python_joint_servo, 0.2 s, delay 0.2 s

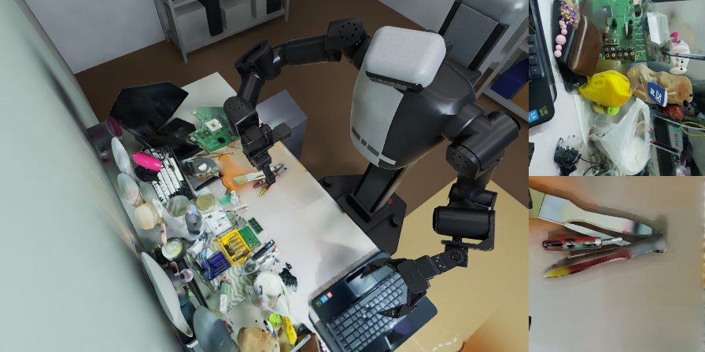R joints -57 -49 66 -97 19 -48 93, 370 -203 109, -9 0 -100, -2 100 0, 92. L joints 19 10 29 -153 -13 73 -55, 380 337 194, 78 -22 -58, -27 -96 0, 92. Camera 701 301 1085, -30 -43 -85, -82 57 0
right.servo_j([-0.998, -0.860, 1.149, -1.696, 0.332, -0.835, 1.615])
right.gripper.move(0.092)
left.servo_j([0.336, 0.178, 0.500, -2.672, -0.227, 1.282, -0.955])
left.gripper.move(0.092)

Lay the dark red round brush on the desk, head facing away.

right.servo_j([-1.063, -0.852, 1.238, -1.702, 0.436, -0.961, 1.503])
